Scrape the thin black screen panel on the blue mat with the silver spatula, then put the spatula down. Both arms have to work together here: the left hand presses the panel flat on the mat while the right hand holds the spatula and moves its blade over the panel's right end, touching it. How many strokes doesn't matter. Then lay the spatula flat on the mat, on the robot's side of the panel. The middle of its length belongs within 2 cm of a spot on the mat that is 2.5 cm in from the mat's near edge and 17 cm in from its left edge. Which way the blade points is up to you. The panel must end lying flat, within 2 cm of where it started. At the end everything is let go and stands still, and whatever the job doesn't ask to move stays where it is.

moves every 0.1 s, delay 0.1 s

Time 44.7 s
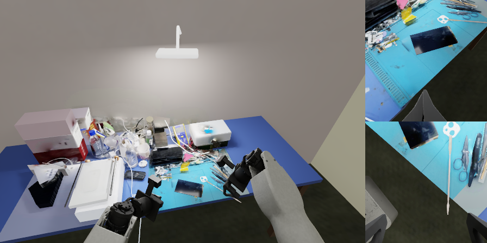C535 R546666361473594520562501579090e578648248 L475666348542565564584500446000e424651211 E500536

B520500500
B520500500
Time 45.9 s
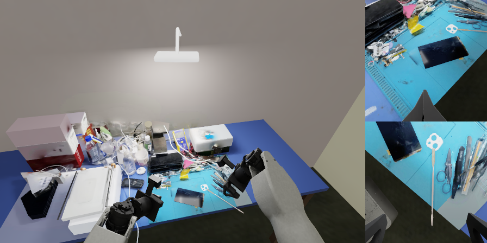C535 R546666361473594520562501579090e578648248 L475666348542565564584500446000e424651211 E500536

hold
R501514502499500499460 L504506506500501500500
R503529504498500497460 L509512513
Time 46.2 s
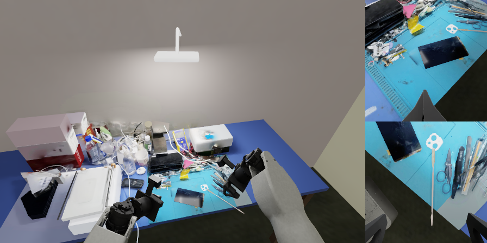C535 R546667362473594521562500579082e577648248 L475667349542565564584500446000e424651211 E500536

R501537504497500497460 L511515518500502501500
R498524501498500499470e476502497 L507506514
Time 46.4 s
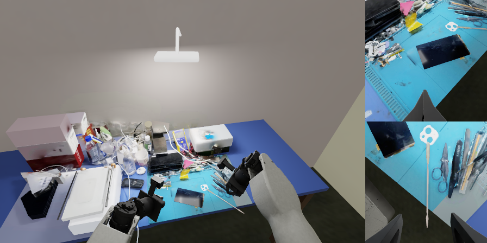C535 R548674363477595520562499578046e576648248 L477671351542565563583499445000e425651213 E500536

R497523501498500499486e472501497 L508505515500501500500
R495529503498501499500 L510509517500502500500
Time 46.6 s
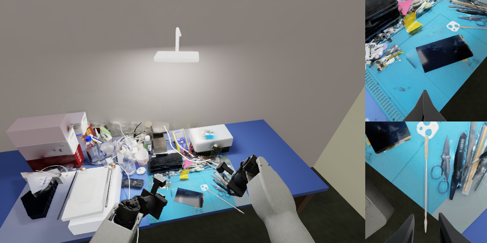C535 R549679363478596519562499578027e573649248 L478673353542566562583500444000e425651216 E500536

R495537503497500498500 L513514520
R497523501 L509507513
